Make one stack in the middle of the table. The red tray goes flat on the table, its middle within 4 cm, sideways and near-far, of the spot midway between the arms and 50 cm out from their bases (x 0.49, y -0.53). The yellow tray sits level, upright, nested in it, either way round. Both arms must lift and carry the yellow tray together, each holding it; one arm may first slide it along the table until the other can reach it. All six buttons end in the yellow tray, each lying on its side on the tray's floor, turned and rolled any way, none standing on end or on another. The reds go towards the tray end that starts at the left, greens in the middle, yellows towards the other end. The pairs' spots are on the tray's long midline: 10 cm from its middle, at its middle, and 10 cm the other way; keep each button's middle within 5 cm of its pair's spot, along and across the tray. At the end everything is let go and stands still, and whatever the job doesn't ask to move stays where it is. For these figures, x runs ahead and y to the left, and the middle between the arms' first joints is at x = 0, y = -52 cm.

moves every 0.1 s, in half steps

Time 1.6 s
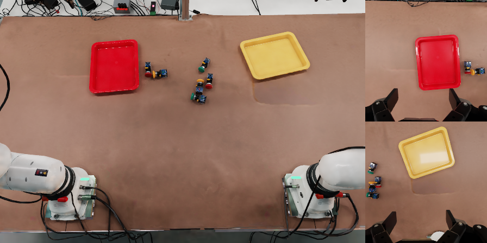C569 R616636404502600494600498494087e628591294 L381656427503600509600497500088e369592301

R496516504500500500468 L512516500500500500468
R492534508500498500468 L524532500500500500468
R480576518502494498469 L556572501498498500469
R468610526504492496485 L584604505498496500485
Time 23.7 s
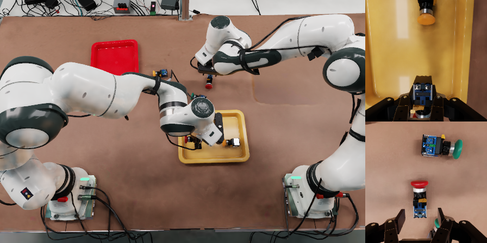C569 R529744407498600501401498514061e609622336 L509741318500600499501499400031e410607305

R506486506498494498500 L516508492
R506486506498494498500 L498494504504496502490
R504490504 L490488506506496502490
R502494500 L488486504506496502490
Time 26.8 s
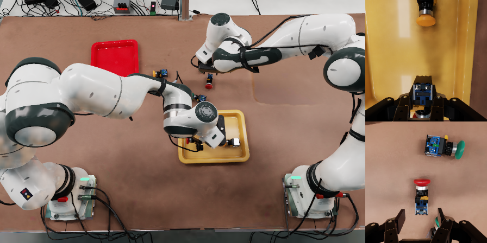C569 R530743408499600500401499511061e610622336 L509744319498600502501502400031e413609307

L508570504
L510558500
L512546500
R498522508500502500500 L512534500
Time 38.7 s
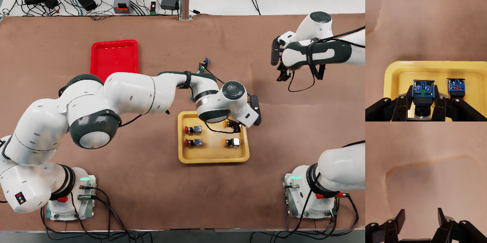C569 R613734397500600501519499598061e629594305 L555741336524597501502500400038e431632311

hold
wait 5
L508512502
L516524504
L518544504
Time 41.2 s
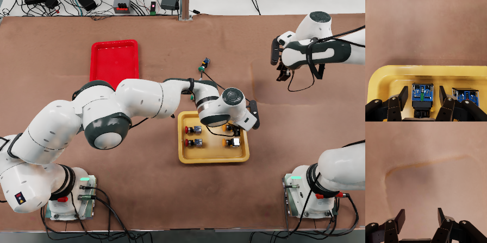C569 R613734398500600501519499598061e629595305 L559753336525597500502499400058e435642312

L488396508
L454392535504510510505
L419400557504520518505
L377434588504536528505
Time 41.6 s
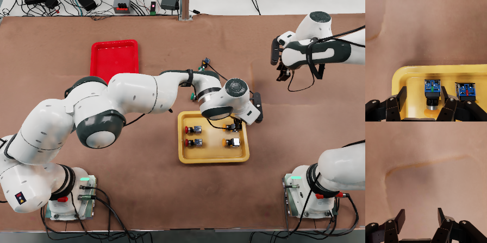C569 R613734398500600501519499598061e629595305 L557740343523597503497504400062e432636312

L351466608504548534500
L339496616502554538500
L339512614500556538500
L351520602498546530500
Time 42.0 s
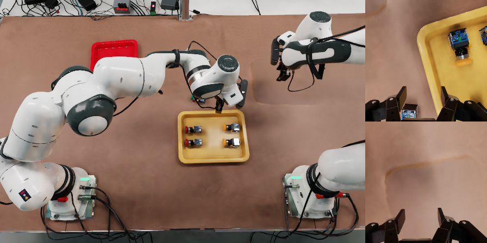C569 R613734398500600501519499598061e629595305 L535740363506600503472505404063e426632319

L363520592496534522500
L391514567496522512500
L413510545494514508500
L442498515496508504500
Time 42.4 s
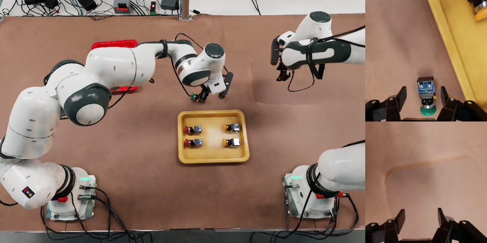C569 R613734398500600501519499598061e629595305 L521744378499600502463502407063e421632325

L466488492496506502500
L482484480498506502500
L486482478498506500500
L484482482498506502500
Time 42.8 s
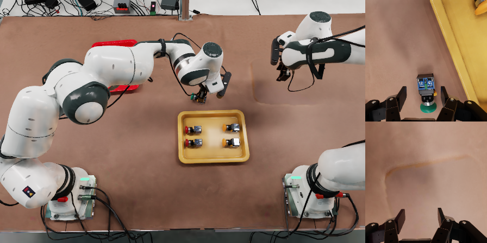C569 R613734398500600501519499598061e629595305 L520745377499600502462501407063e420632325

L482482486
L482484488
L484490490
L488496494
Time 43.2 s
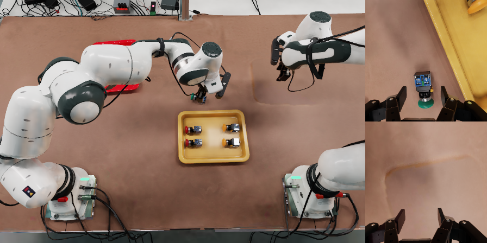C569 R613734398500600501519499598061e629595305 L518742376499600502460501408063e419629325

L494502496
L500504498
L504504500
L506502500
L506502500
L504502502
L504502502
L504502502
L504502502
L506502502
L506502502
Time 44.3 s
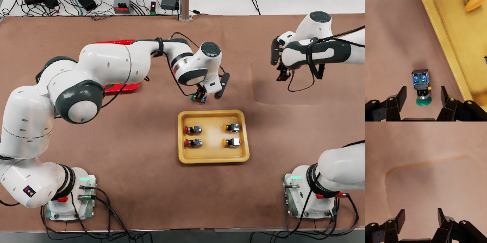C569 R613734398500600501519499598061e629595305 L517742376498600501460501408063e418629325

L506502502
L506504500
L504504500
L504504498
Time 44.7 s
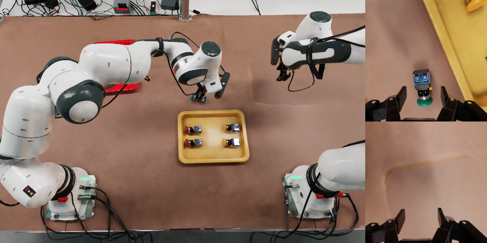C569 R613734398500600501519499598061e629595305 L517742376498600501460500408063e418629325

hold
hold
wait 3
L508520508500494500500
L516540516500490500500
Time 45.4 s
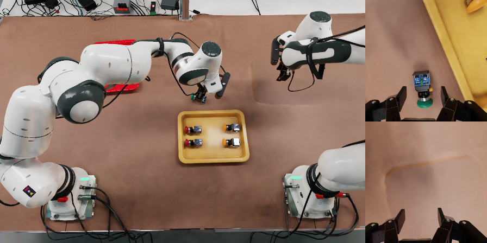C569 R613734398500600501519499598061e629595305 L518743376499600501460500408063e419630325

L516564516500486500500
L514584516500482500500
L508576510502486500500
L506562508504490498500
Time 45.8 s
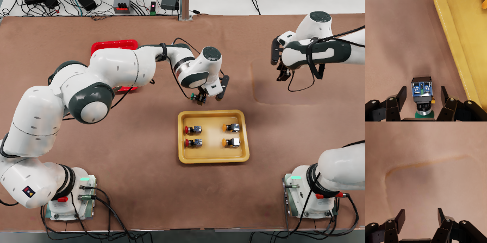C569 R613734398500600501519499598061e629595305 L519754376498600499465498406063e422637327

L506534508506492498490
L504512510506494498490
L504498512506494498460
L504496514506494498460
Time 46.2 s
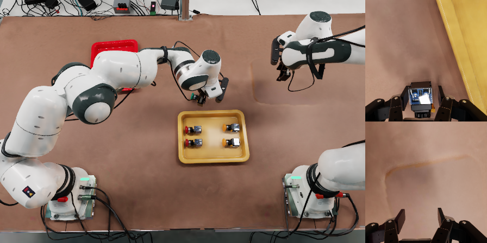C569 R613734398500600501519499598061e629595305 L519757376498600498466498406045e423639328

L502498512506494498460
L500500510506496498463
L498502508506496500463
L498500504504498500463
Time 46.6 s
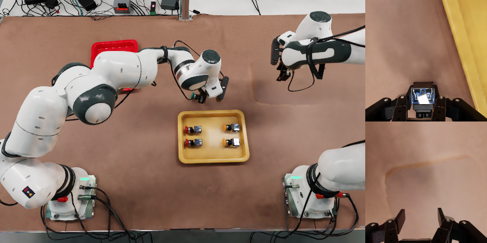C569 R613734398500600501519499598061e629595305 L520757378499600500467500405038e423639327

L496480500
L496460500
L496420494
L496382486
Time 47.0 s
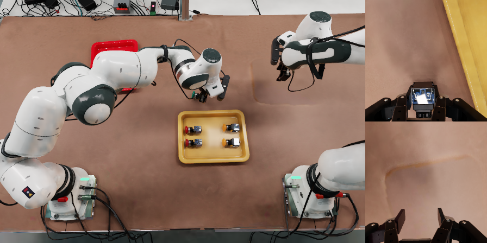C569 R613734398500600501519499598061e629595305 L521753379500600502468502405038e423637326

R482498506500496498500 L501376438500490502490
R464498514502490498500 L505386388498480504490
R420496535506474496500 L512426336496470504490
R381494555508458494500 L516462302494464504490
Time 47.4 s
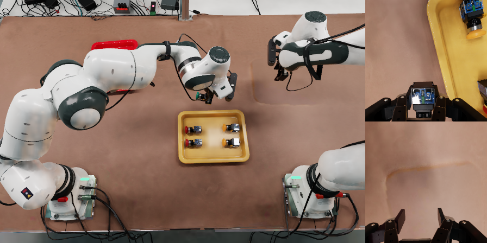C569 R608733399502600503511497599061e627595306 L526738366500600504478504402038e422628320

R343498574510440492500 L515490290492462504490
R321508586510428490500 L517506292492460502490
R313524594508418488500 L518512308494468500490
R313534598506412484500 L518512322494476500490
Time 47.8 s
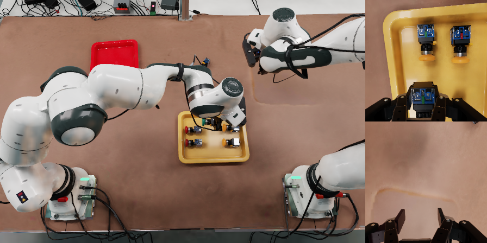C569 R583729408508599512474490596061e622598312 L531740335498600503497503400038e425623310

R315544600502410482500 L510508362496486500490
R315550602500410480500 L505502398496494500490
R313556604500416480500 L495494444
R313560604500422480500 L490490478
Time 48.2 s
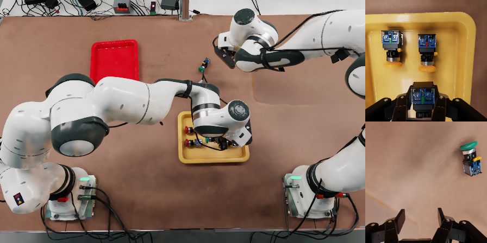C569 R557732418513597520433494574061e613609324 L534742319498600502500502400038e428623304

R319564600498440486500 L488488496
R327568596496456490500 L486486500
R361564584496476496500 L488486498
R393558573496488498500 L488488496
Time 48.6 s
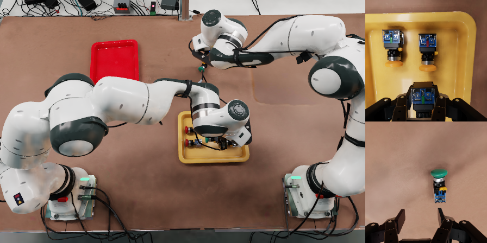C569 R534738428515596523418499558061e601625334 L534742319498600502501502400038e427622304

R437548555496494500500 L490490494
R469536540 L494494494
R488528530 L498500494
R496522522 L502502496
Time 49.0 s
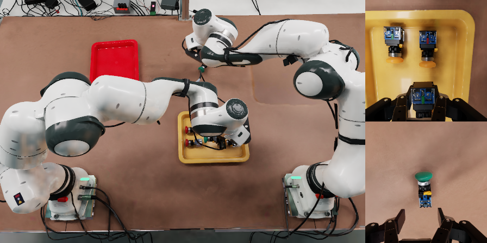C569 R528740432515596523418499557061e596633337 L532740319498600502502502400038e426620304

R498520516 L504504496
R496522512 L504504498
R496524508 L504502498
R496520506 L504502500
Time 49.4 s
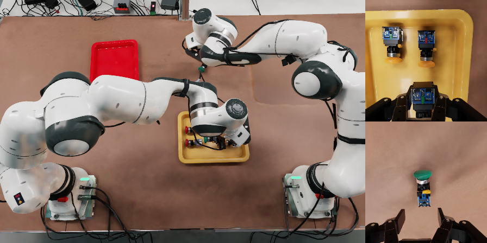C569 R528742433515596522417500556061e596635338 L532740319498600501501501400038e426620304

R496512504 L504504500
R496502502 L504504500
R496496498 L504504500
R498492496 L504504500
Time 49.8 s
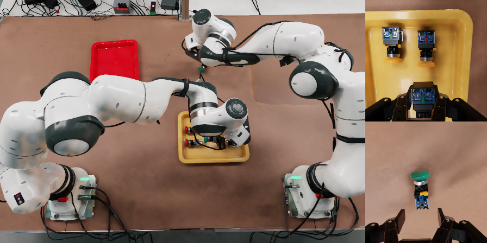C569 R528744434514597522417500556061e596637339 L532740319498600501501501400038e426620304

R502494496 L504504500
R504496496 L504504500
R506498498 L504504500
R506498498 L504502500
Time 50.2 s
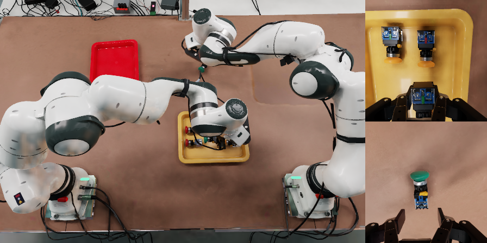C569 R527743434514597521417499556061e596637339 L532741319498600501501501400038e426621304

R504498496 L504500500
R504498496 L504500502
R502498494 L504498502
R504498496 L504498502
R504498496
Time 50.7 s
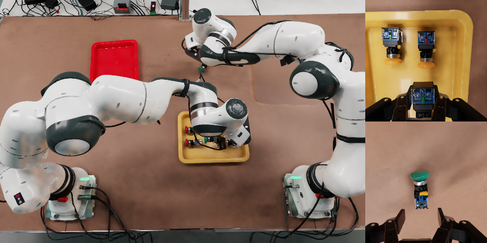C569 R527743434514597521417500556061e596637339 L533740319499600501501501400038e426621304

R504498496
R504498496
R504498496
R502498498
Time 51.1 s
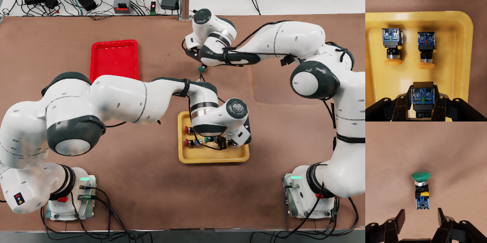C569 R528743434514597521417500556061e596636339 L533741319499600501501501400038e426621304

hold
hold
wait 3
L506512500
L516524500
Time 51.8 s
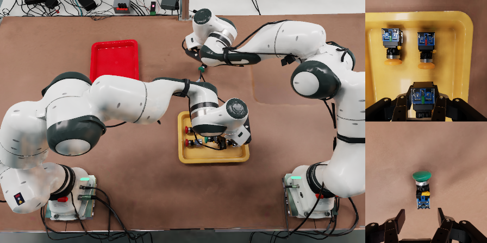C569 R528743433514597521417500556061e596636338 L533741319499600500501500400038e427622305

L522544500
L526562500
L522562500
L518556502
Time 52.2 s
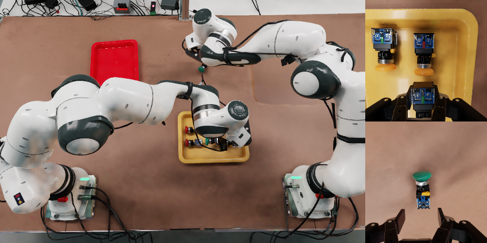C569 R528743433514597521417500556061e596636338 L535748318497600498501498400038e430626306

L516542506
L514528510508500498490
R494522506 L510518512508500498490
R488542512500498502500 L508514514510502498490
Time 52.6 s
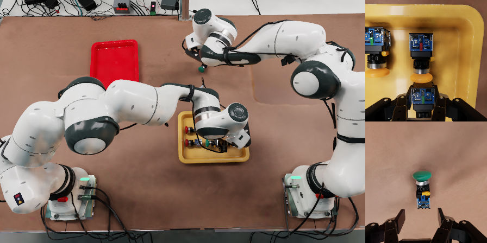C569 R528743433514597521417500556061e596637339 L535753317497600496502496400038e432630307

R486566512500496502500 L506514514510502496490
R484584514 L506514514510502496490
R486578510 L504512514510502498530
R488564508 L502510512510502498530
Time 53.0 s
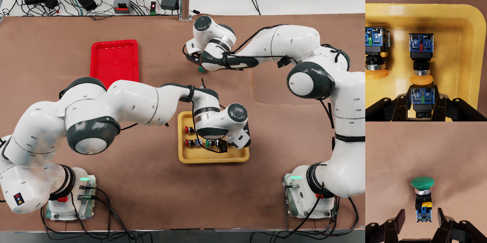C569 R529753433514597520416500554061e596640340 L536754317497600496502496400041e432630307

R486538510504498500490 L504506512510502498530
R484516512504500500490 L504504512510502498523
R484506512504500500460 L504486514510502498510
R484502512504500500460 L504468514510502498500
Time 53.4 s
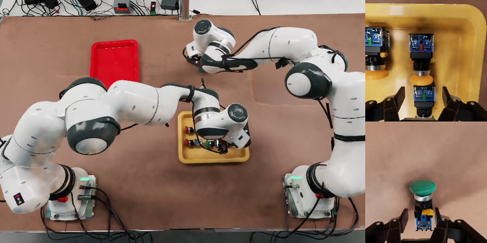C569 R529756433514597521415500553043e595642341 L536754317498600496502496400068e432630306

R486504512504502500460 L500428516510500498500
R486504510502502500465 L492394518510500500500
R488506510502502500469 L446380535508488504488
R490506508502502500469 L403380545506478506489
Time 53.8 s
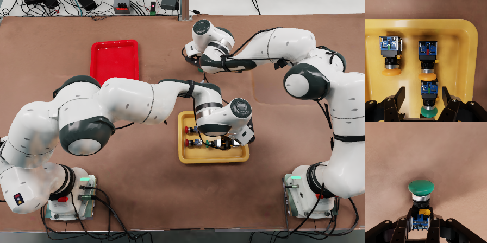C569 R527756434513597522415500553030e594643341 L537742320499600500503500400062e429625305

R496486504500502500469 L349410558504462510489
R500466500 L305440566502450512500
R504428492 L279468571500442514500
R506392484 L273484573502436514500
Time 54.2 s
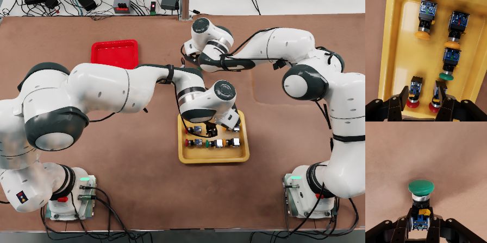C569 R526753436513596524416498554030e594642340 L515734332493600500524501403056e417612305

R537378438496514500490 L283490575504432512500
R569378393494526502490 L295492577506428510500
R606406337490542502490 L309492580508426510500
R639434296488550502490 L319492586510424510500
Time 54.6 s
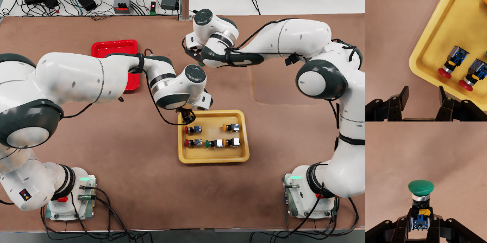C569 R530738428515596523424496565030e598629335 L488734347486599499555507417056e405604305

R645462272488560502490 L333492594510424510500
R639478260490564502490 L343494602510422510500
R613488257492568502490 L355494612512424510500
R587492259494570502490 L363494618512424512500
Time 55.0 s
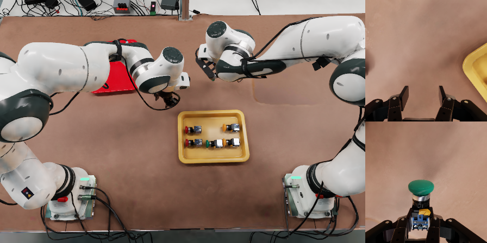C569 R544736400520597513449499586030e605610322 L466734365481598498581514443056e399601307

R553492263496570500490 L374494628514426512500
R527494270498568498490 L384494637514428514500
R497498272500564498490 L398498653516432516500
R475502274500560496490 L408508665516436516500
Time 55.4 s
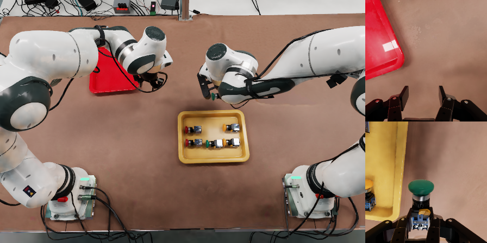C569 R543738369523597505481499598030e606602311 L449732385478597496595521475056e397603312

R461508286500546496490 L418524677514440516500
R457512299500532494490 L422536685514444518500
R476512340498520494490 L430546683512458516500
R496508378498512496490 L438552677510468514500
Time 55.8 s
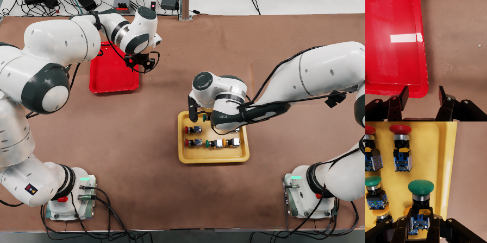C569 R532740343524597503496498600030e602601305 L437736411474596496597526500056e399612324

R519502428496508496490 L450548637506480510500
R530498462496506498490 L457538601504488508500
R534496478496506498490 L473522556502494506500
R532494482496504498490 L482506528500496506500
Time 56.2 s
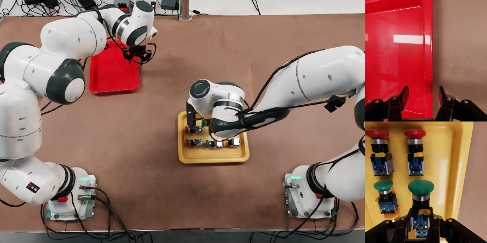C569 R531741338525597503497498600030e601600304 L432742426472596496596528507056e402622333

R532494482 L488494512
R532494482 L490490506
R530492486 L490492504
R524490492 L488496502
